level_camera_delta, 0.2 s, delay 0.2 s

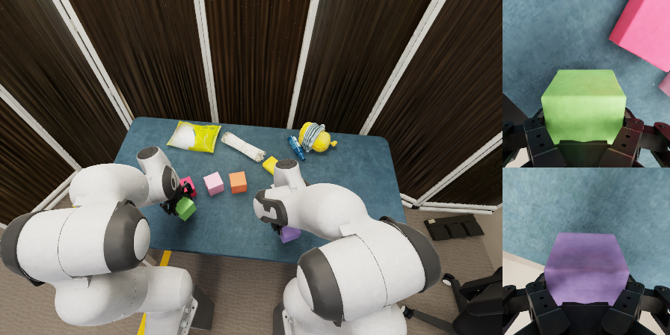R 158 997 359, 12 94 -31, 93 0 37, 68. L -269 997 452, 15 98 -12, 62 0 78, 66. Camera 1099, 1 84 54, 100 -1 0

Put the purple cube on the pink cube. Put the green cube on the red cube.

R439464540498534500460 L492453540501459502460
